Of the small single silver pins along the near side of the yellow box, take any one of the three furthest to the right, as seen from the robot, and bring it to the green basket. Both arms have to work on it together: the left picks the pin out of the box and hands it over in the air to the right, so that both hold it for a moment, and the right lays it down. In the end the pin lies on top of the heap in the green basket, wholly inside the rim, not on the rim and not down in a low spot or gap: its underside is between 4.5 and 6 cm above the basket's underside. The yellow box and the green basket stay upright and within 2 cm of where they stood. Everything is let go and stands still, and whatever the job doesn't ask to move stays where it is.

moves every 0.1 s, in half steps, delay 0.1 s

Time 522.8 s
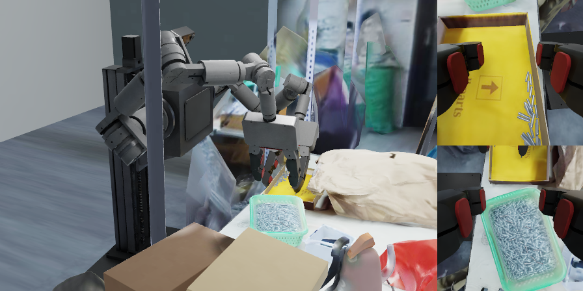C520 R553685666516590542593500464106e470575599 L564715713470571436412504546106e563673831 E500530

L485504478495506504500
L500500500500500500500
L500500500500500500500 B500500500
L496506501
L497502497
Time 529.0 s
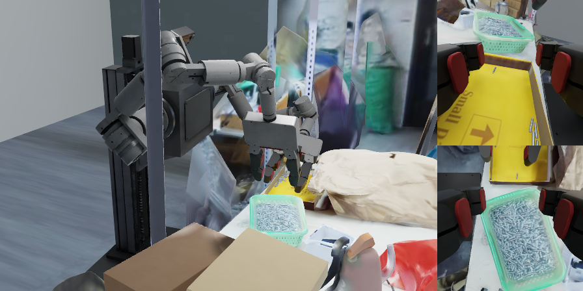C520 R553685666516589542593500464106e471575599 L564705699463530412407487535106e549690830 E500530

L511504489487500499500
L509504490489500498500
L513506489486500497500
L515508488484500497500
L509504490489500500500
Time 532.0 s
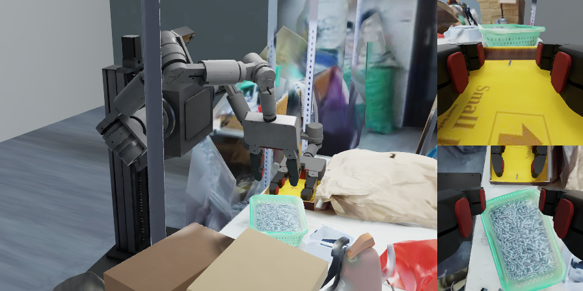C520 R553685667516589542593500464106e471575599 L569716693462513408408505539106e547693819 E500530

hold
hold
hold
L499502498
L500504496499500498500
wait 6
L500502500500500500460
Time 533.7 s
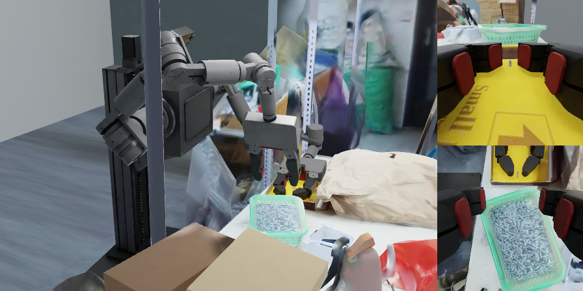C520 R553685667516589542593500464106e471575599 L569717692462512408408506539003e547693818 E500530

hold
hold
hold
hold
hold
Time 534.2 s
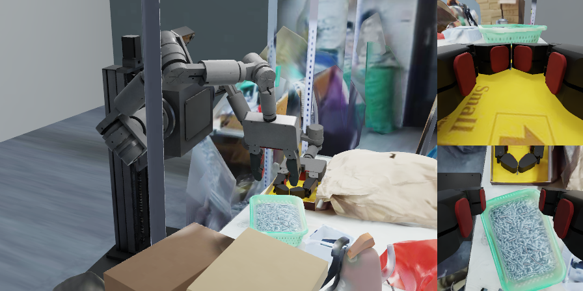C520 R553685667516589542593500464106e471575599 L569716692462512408408506539002e547693818 E500530

hold
hold
hold
L501502502
hold
L500502500500500500514
L500504500500500500505
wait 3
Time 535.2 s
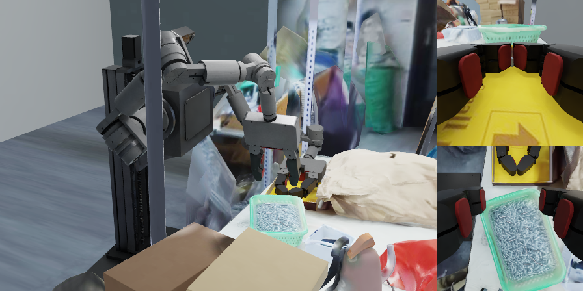C520 R553685667516589542593500465106e471575599 L569717692462512408408506538002e547693818 E500530

L500500500500500500505
hold
hold
L500502500500500500505
hold
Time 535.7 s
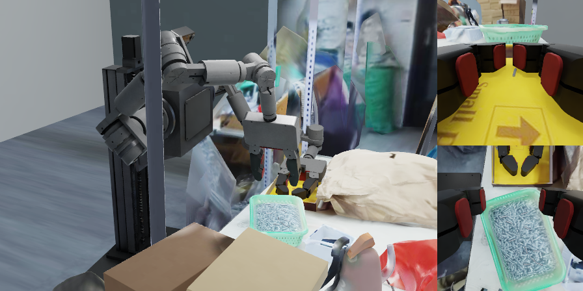C520 R553685667516589542593500464106e471575599 L569717692463512408408506538003e547693818 E500530

L500500500
hold
hold
hold
hold
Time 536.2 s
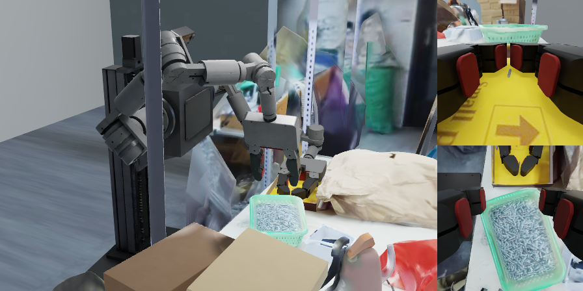C520 R553685667516589542593500464106e471575599 L569717692462512408408506538003e548693818 E500530

hold
hold
hold
hold
hold
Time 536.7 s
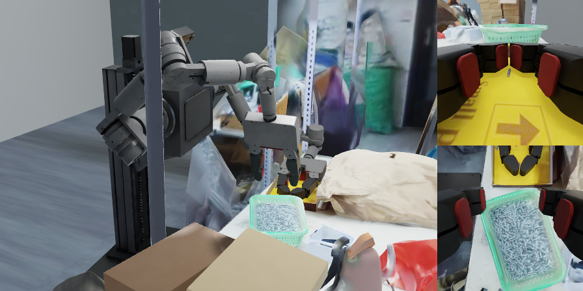C520 R553685667516589542593500464106e471575599 L569717692462512408408506538003e548693818 E500530

hold
hold
hold
hold
hold
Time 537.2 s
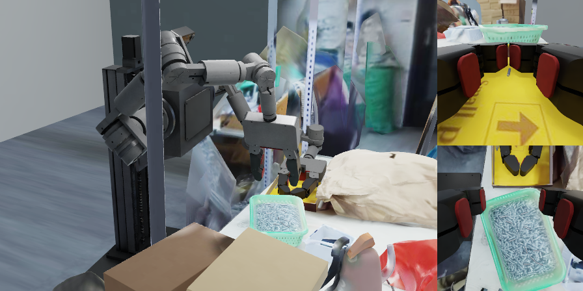C520 R553685667516589542593500464106e471575599 L569717692463512408408506538006e548693818 E500530

hold
hold
hold
hold
hold
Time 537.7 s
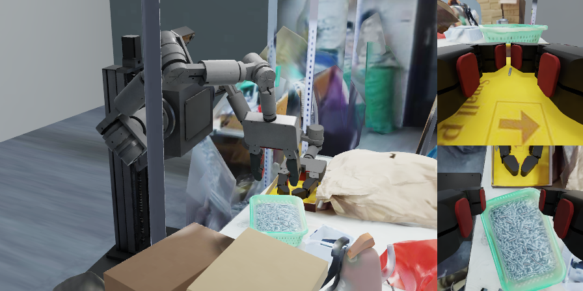C520 R553685667516589542593500464106e471575599 L569717692462512408408506538003e548693818 E500530

hold
hold
hold
hold
hold
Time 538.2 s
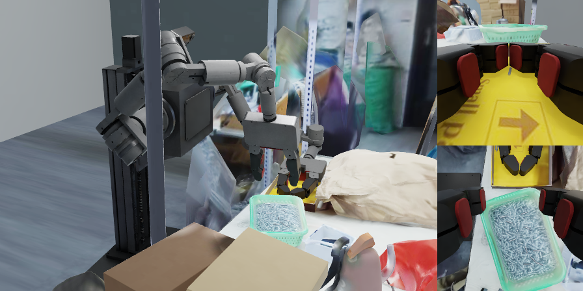C520 R553685667516589542593500464106e471575599 L569717692463512408408506538004e548693818 E500530

hold
hold
hold
hold
hold
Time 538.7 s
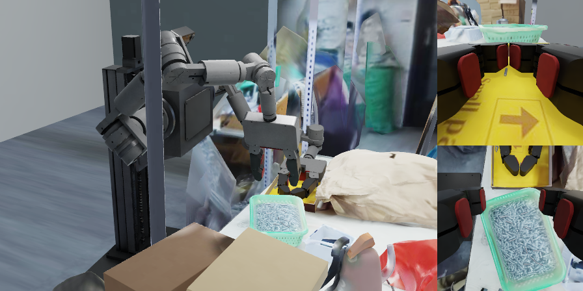C520 R553685667516589542593500464106e471575599 L569717692463512408408506538006e548693818 E500530

hold
hold
hold
hold
hold
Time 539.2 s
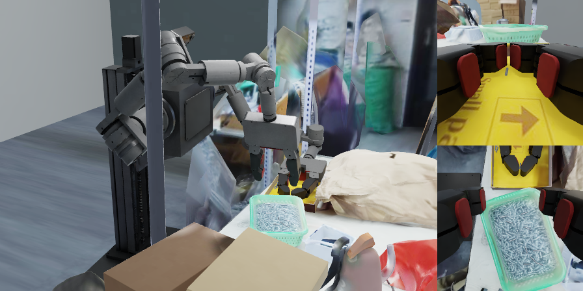C520 R553685667516589542593500464106e471575599 L569717692463512408408506538005e548693818 E500530

hold
hold
hold
hold
hold
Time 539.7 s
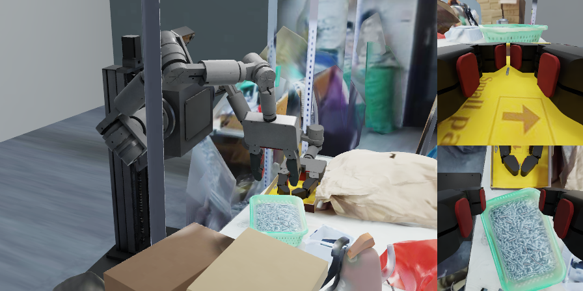C520 R553685667516589542593500464106e471575599 L569717692462512408408506538003e548693818 E500530

hold
hold
hold
hold
hold
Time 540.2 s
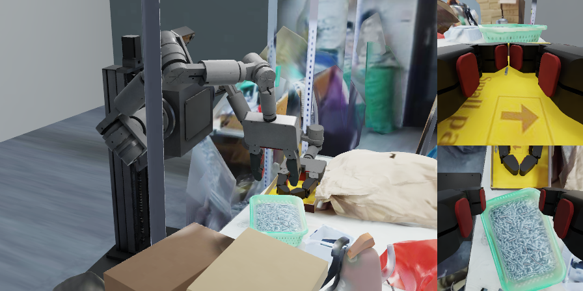C520 R553685667516589542593500464106e471575599 L569717692462512408408506538003e548693818 E500530

hold
hold
hold
hold
hold
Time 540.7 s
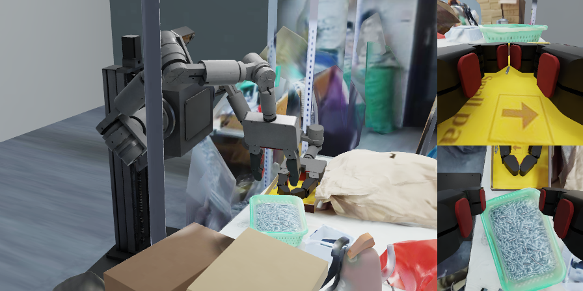C520 R553685667516589542593500464106e471575599 L569717692463512408408506538006e548693818 E500530

hold
hold
hold
hold
hold
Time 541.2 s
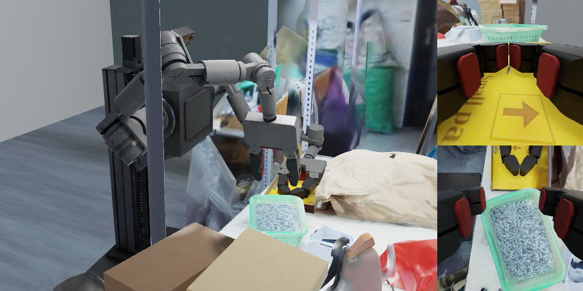C520 R553685667516589542593500464106e471575599 L569717692463512408408506538005e548693818 E500530

hold
hold
hold
hold
hold
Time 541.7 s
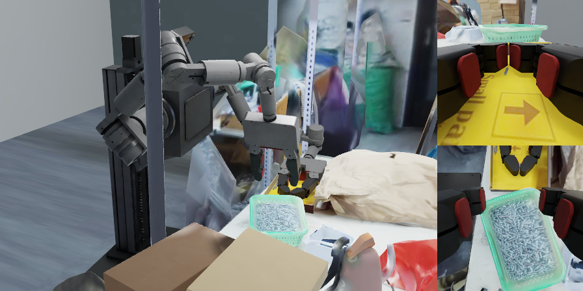C520 R553685667516589542593500464106e471575599 L569717692463512408408506538007e548693818 E500530

hold
hold
hold
hold
hold
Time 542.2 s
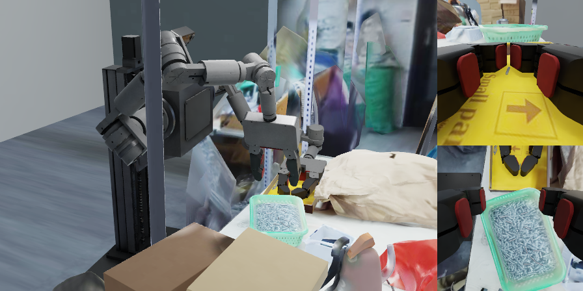C520 R553685667516589542593500464106e471575599 L569717692463512408408506538007e548693818 E500530

hold
hold
hold
hold
hold
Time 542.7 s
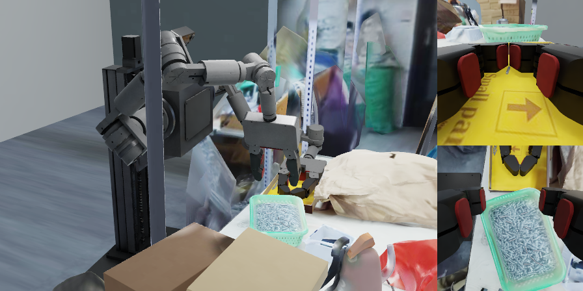C520 R553685667516589542593500464106e471575599 L569717692463512408408506538003e548693818 E500530

hold
hold
hold
L500492500500500500496
L500484500
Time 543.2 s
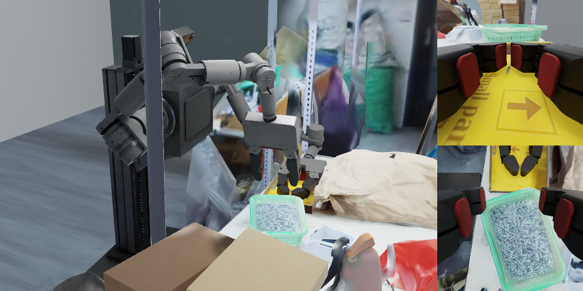C520 R553685667516589542593500464106e471575599 L569717692462512408408506539003e548693818 E500530

L502482499
L502482499
L502488499
L501492497
L499496498
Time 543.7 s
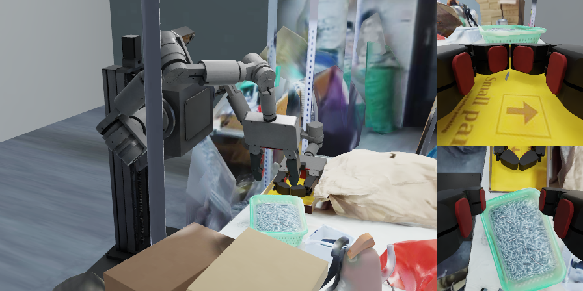C520 R553685667516589542593500464106e471575599 L569714692462513408408505539001e548693819 E500530

L500496500
hold
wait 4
L496502491504500499500
L493502481
L493502481504500499500
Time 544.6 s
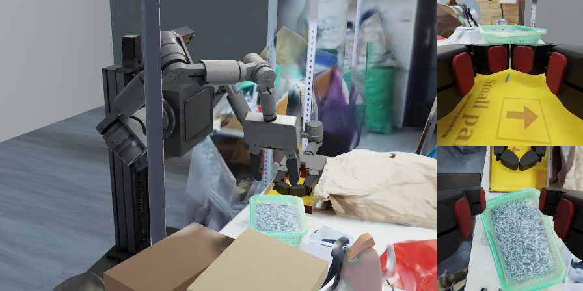C520 R553685667516589542593500464106e471575599 L569714691463514408408506539001e547693819 E500530

L494506485504500499500
L496510489
L496512489504500499500
L497508493
L499508498
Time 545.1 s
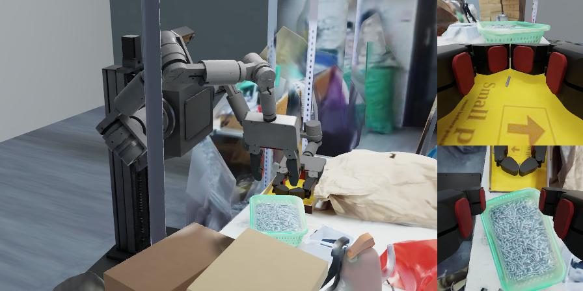C520 R553685667516589542593500464106e471575599 L568716688463517409408505539001e547694818 E500530

L500510500
L500508500
L500506500
L500506500
L500506500
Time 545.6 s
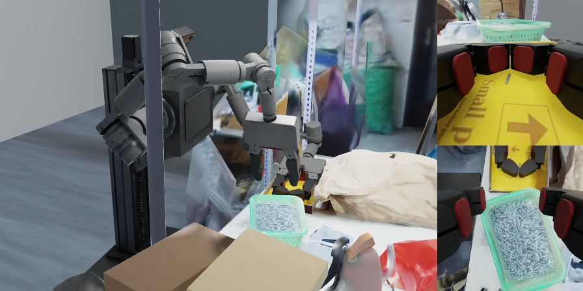C520 R553685667516589542593500464106e471575599 L568717687463517409408506539001e547694817 E500530

L500506500
L501504504
L505502507
L502502506
L502502506
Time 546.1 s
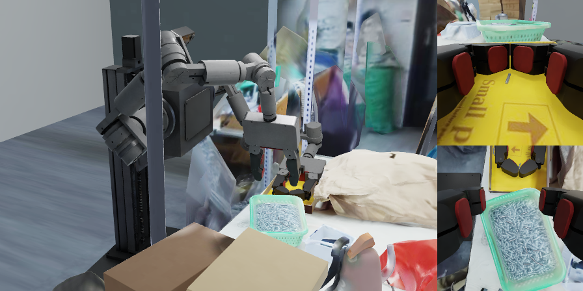C520 R553685667516589542593500464106e471575599 L568717688462517409408506539001e547694817 E500530

L502502506
L502502506
L502504506
L502502506
L504502505
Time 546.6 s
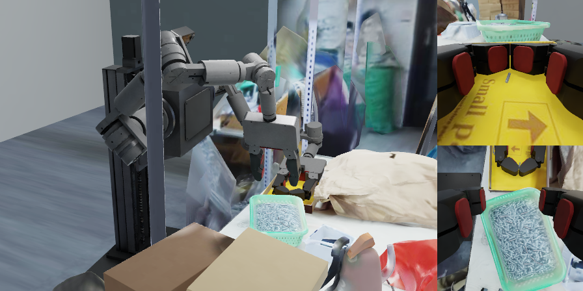C520 R553685666516589542593500464106e471575599 L568717689462517409408506539001e547693818 E500530

L504502505
L501502504
L501502504
L501502504
L502504506
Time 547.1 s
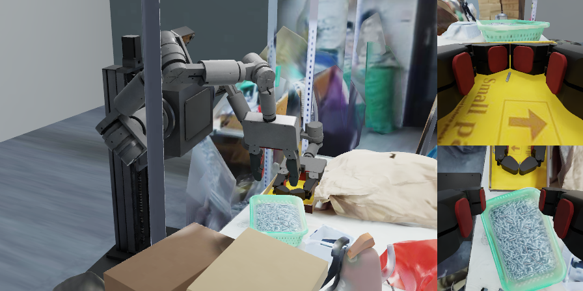C520 R553685666516589542593500464106e470575599 L568717689462517409408506539001e548693818 E500530

L504504505
L504502505
L502502506
L501502504
hold
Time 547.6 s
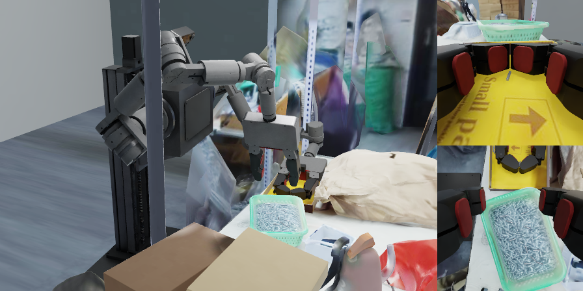C520 R553685666516589542593500464106e470575599 L569717690462517409408506539001e548693818 E500530

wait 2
L501504504
L502502506
L503502507
L504502505
L504502505
L502502506
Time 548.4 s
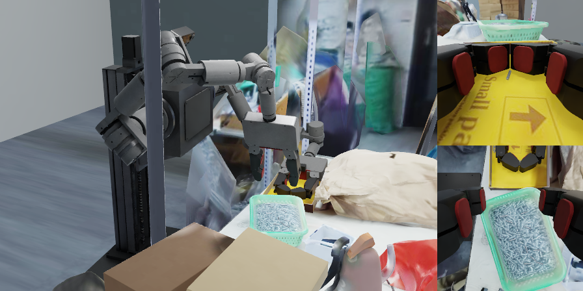C520 R553685666516589542593500464106e470575599 L570717692462517409408506539001e549692819 E500530

L502502506
L502502506
L503502503
L503502503
L501502504
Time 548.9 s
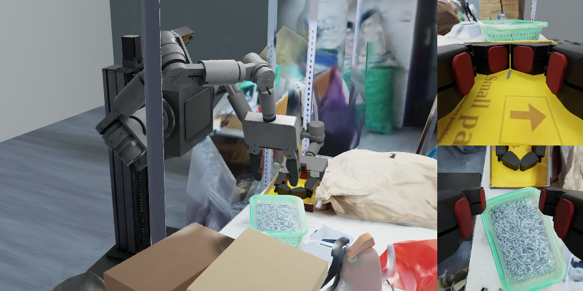C520 R553685666516589542593500464106e470575599 L570717693462517409408506539001e549692819 E500530

L501502504
L504502505
L504502505
L502502506
hold
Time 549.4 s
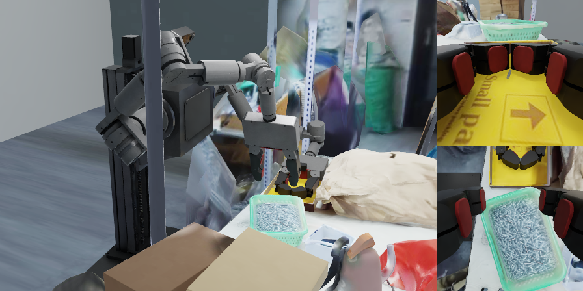C520 R553685666516589542593500464106e470575599 L571717694462517409408506539001e549692819 E500530

hold
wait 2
L499496498
L499492498
L498488494
L496486489
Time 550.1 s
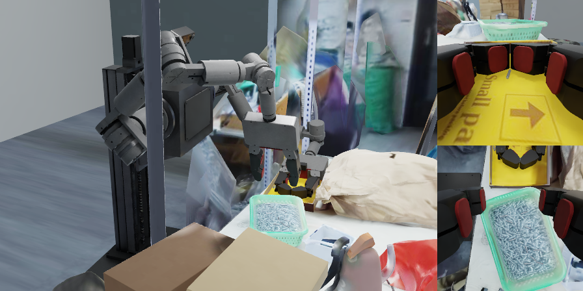C520 R553685666516589542593500464106e470575599 L571717694462517409408506539001e549692819 E500530

L491490482
L488498475
L487500473
L490498480
L492502484
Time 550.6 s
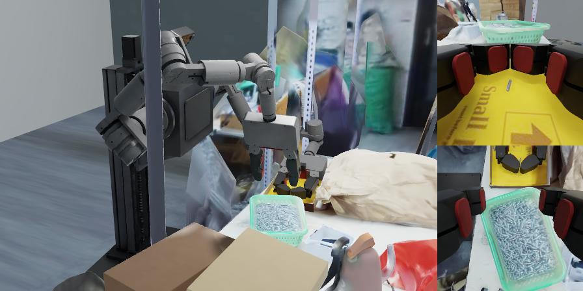C520 R553685666516589542593500464106e470575599 L569716689462518409408506539001e548693818 E500530

L492508484
L494508489
L499508496
L501508502
L501506504
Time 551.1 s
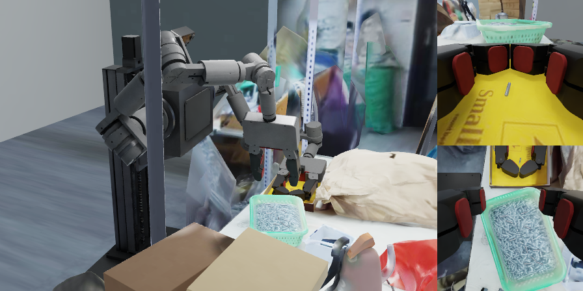C520 R553685666516589542593500464106e470575599 L568717687462517409408506539001e547694817 E500530

L505504507
L504504511
L508504514
L508502514
L508502514
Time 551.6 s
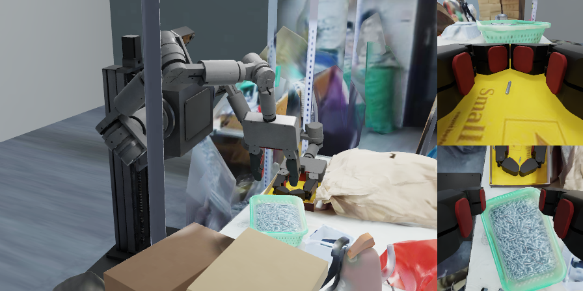C520 R553685666516589542593500464106e470575599 L568717689462517409408506539001e548693817 E500530

L504504509
L504502509
L506502511
L506502511
L505502509
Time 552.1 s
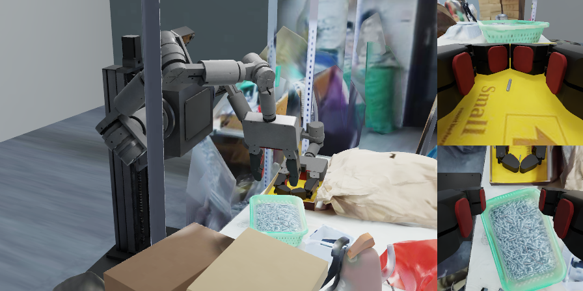C520 R553685666516589542593500464106e470575599 L570717691462517409408506539001e549692818 E500530

L504502509
L503502507
L505502507
L505504507
L502502506
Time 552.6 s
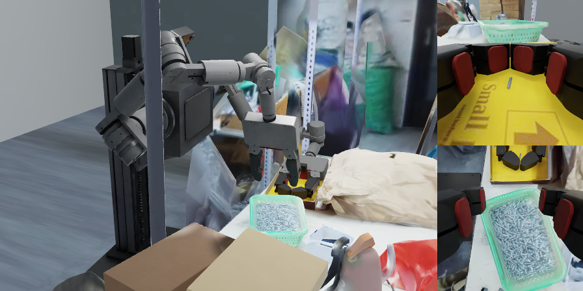C520 R553685666516589542593500464106e470575599 L571717693462516409408506539001e549692819 E500530

L502502506
L502502506
L502502506
L504502505
L504502505
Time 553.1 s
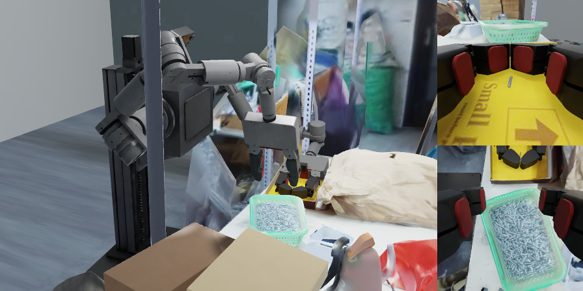C520 R553685666516589542593500464106e470575599 L571717694462516409408506539001e550691819 E500530

L501502504
L501502504
L501502504
L502504506
L504504505
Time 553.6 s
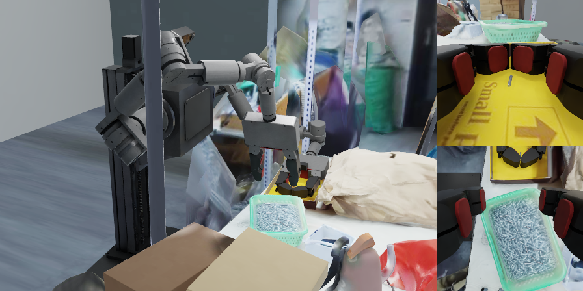C520 R553685666516589542593500464106e470575599 L572717695462516409408506539001e550691820 E500530

L504502505
L501502504
hold
hold
hold
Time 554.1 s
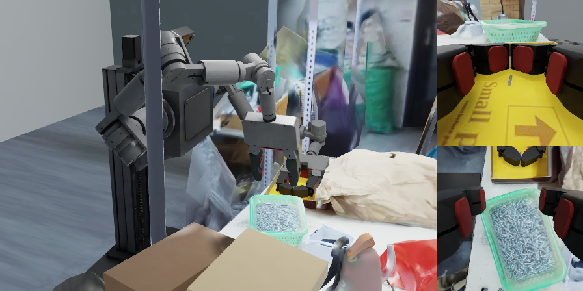C520 R553685666516589542593500464106e470575599 L572717696462517409408506539001e550691821 E500530

L498490501
L496478501
L495476504
L495478510509500496499
L494482517519500495499
L497490520523500493499
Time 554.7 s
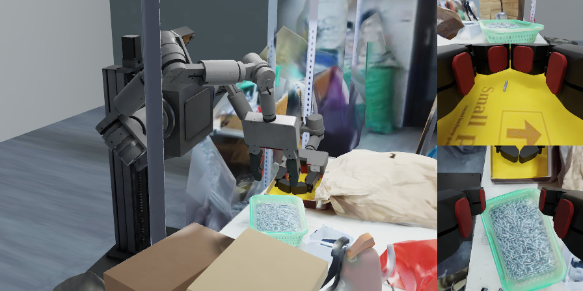C520 R553685666516589542593500464106e470575599 L571713698462524411408504540001e550690824 E500530

L501496519521500492499
L501500513515502494499
L502500510509502496499
L502502512509500496499
L501504513509500496499
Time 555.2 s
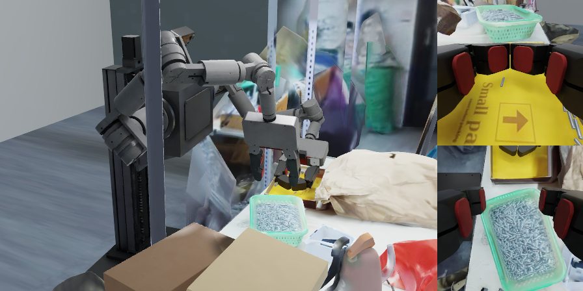C520 R553685666516589542593500464106e470575599 L571713702464538415409503540001e553687828 E500530

L502502510509502495499
L502502510507502497499
L502500506
L501502504504500499499
L501502504
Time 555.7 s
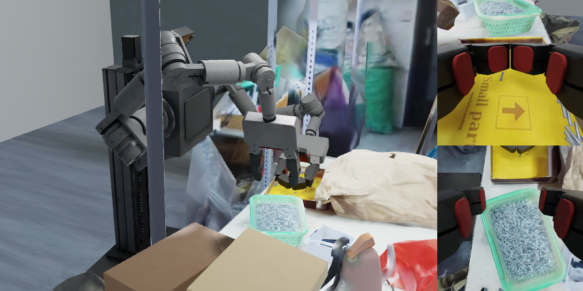C520 R553685666516589542593500464106e470575599 L572714704464543417409503541001e555684829 E500530

L502504506503500497499
L502502506
L500502504504500499499
L500502504
L501502504502502499499
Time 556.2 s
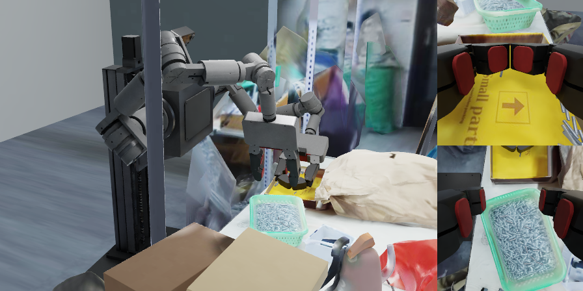C520 R553685666516589542593500464106e470575599 L572715705465546419409503541001e555683830 E500530

L501502504502502499499
L501502502504500499499
L501502502
L501502504
L500502504502502499499
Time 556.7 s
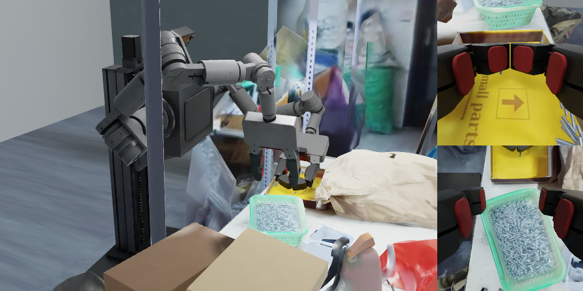C520 R553685666516589542593500464106e471575599 L572715706465548420409503542001e556682830 E500530

L501500504
L501500504504500499499
L501502502
L501502502
hold
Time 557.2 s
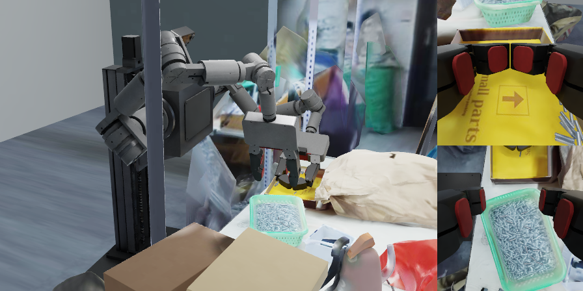C520 R553685666516589542593500464106e471575599 L573716707465550421409503542001e557682830 E500530

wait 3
L501504497
L503510497
L501510497
L500508500
L500506500
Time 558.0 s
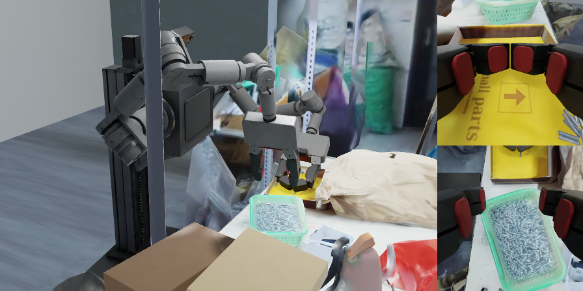C520 R553685666516589542593500464106e471575599 L574717707465550421409503542001e557682830 E500530

hold
L498502494
L496502491500496500499
L494502483499492498499
L490502480502488499499
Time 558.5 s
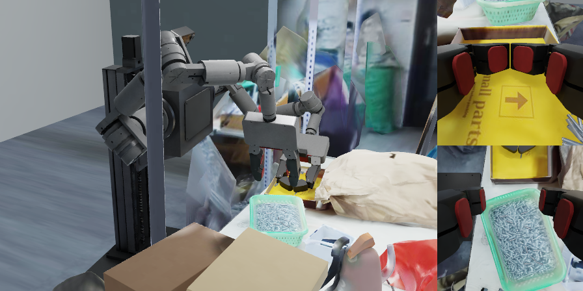C520 R553685666516589542593500464106e471575599 L573717705467550420408504540001e555684830 E500530

L489502476502488499499
L488502475500488500499
L493502481500490500499
L493504481500492500499
L493502475498492501499
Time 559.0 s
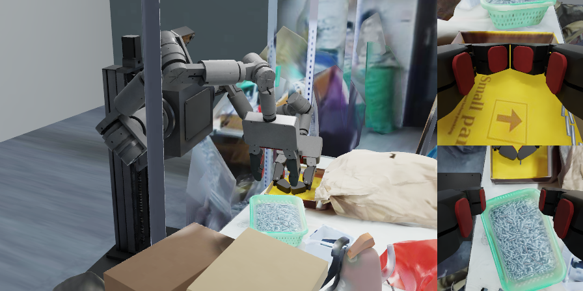C520 R553685666516589542593500464106e471575599 L571717699476551417405504531001e550689831 E500530

L493502477498492501499
L493502477
L493502475499496503499
L494500479
L494502479
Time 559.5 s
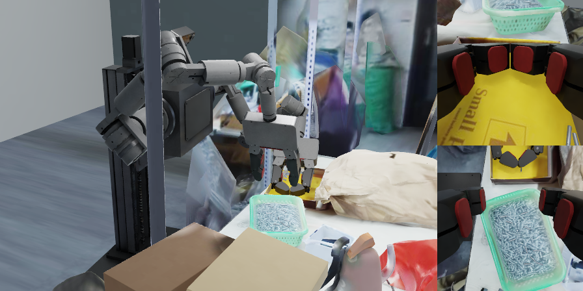C520 R553685667516589542593500464106e471575599 L569717693479549415404504526001e547692829 E500530

L493502477498500501499
L496500482
L496500489
L498498494
L499496498
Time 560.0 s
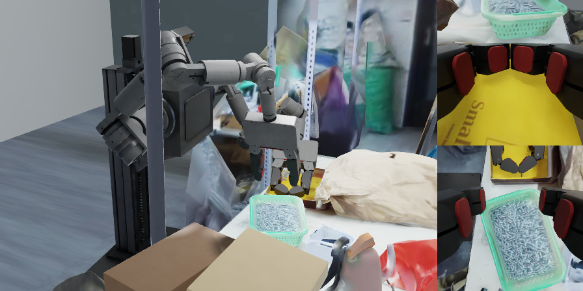C520 R553685667516589542593500464106e471575599 L568717689479548415404504526001e546693827 E500530

L500492500
L498488501
L501484508496502501499
L506480515492506501499
L506478517490506502499
